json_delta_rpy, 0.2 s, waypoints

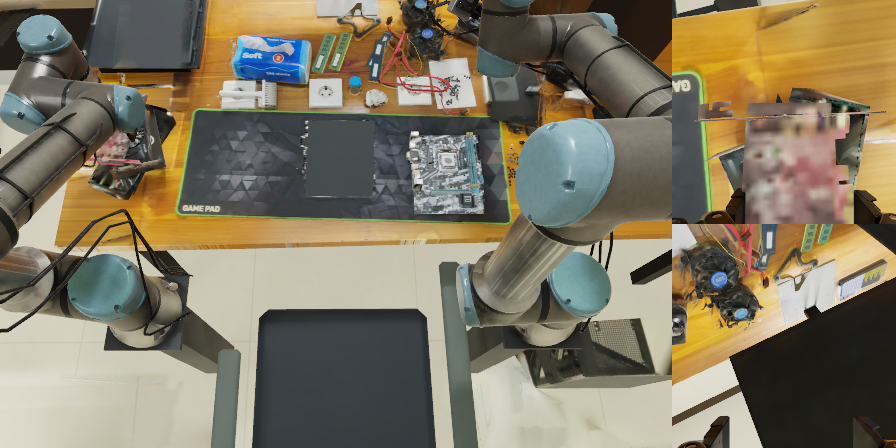R 643 -227 359, 82 15 -56, 13 89 43, 88. L 372 499 137, 0 0 -100, 14 99 0, 76. Camera -254 5 1121, 38 1 -92, 0 -100 -1

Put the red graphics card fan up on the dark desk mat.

{"right": {"position": {"x": -9.0, "y": 118.4, "z": -26.9}, "rotation": {"roll": 13.0, "pitch": -5.1, "yaw": -0.1}}, "left": {"position": {"x": 0.0, "y": 0.0, "z": 0.1}, "grip": 0.41}}
